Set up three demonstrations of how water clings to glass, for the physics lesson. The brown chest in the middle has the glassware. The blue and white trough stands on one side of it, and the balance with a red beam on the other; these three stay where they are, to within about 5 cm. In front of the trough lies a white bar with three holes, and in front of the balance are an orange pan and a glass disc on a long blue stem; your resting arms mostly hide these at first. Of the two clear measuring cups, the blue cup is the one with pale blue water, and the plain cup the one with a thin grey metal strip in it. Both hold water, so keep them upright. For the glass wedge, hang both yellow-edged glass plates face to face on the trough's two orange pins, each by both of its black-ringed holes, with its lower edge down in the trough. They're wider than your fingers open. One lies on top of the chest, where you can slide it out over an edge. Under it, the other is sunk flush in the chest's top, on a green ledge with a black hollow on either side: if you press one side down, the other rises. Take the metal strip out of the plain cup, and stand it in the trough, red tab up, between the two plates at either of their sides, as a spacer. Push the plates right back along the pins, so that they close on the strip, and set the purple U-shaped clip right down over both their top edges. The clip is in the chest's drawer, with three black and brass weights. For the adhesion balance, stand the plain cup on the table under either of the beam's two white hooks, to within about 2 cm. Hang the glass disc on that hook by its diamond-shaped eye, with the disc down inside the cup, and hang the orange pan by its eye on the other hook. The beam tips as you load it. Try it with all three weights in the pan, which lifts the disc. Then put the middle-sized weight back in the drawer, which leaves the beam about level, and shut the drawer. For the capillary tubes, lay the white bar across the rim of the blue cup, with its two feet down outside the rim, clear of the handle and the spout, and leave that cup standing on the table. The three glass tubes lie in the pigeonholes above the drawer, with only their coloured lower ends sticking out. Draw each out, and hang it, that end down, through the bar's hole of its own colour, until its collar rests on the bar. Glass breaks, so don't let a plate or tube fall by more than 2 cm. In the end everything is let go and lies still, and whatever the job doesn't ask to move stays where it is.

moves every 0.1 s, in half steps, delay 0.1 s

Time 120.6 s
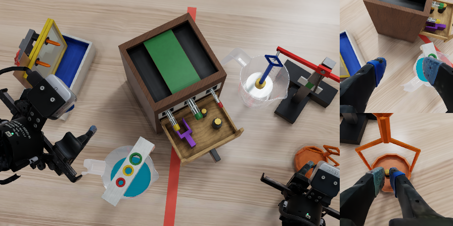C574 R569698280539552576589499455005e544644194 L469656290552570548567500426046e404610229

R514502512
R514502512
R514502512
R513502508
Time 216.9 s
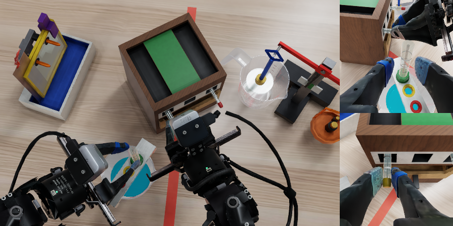C574 R503679293460550577588498547009e543646203 L485669277577536552556499417033e419632208

R526498452 L486434488
R523498459 L493436495
R528498450 L510446497491500495500
R534496439 L526450497478500489500
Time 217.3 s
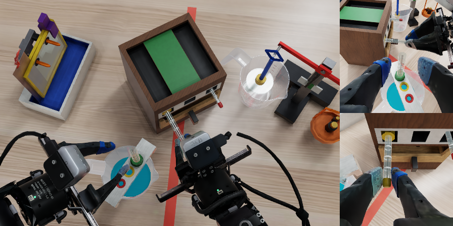C574 R507679285460550577588498547010e547643195 L485659276578537551556495418034e415628207

R532498441 L530452498482500486500
R531494443 L531456502484500486500
R534494439 L532464500480500487500
R536498435 L534464499482500486500
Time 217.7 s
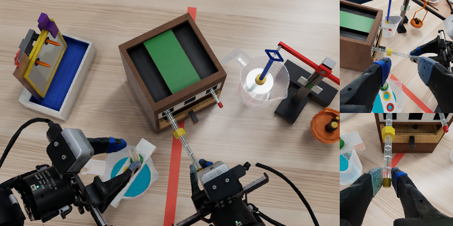C574 R514679273460550577588498547010e552638185 L491650275582536545555477420034e416630210

R524486452513500506492 L542458498475502481500
R516474472528500510492 L548452498469502478500
R510474487534500512492 L550446499471500478500
R507480493532500512492 L552448497471500478500
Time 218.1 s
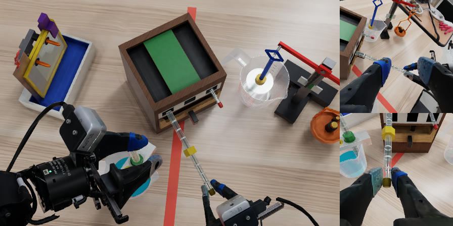C574 R516674267456533584588497547010e555632179 L500641275587533537549453427034e419634216

R504488497519500508492 L532466498482502486500
R502488498519500508492 L512488500496502497500
R500476502532502512492
R498476500536502515492
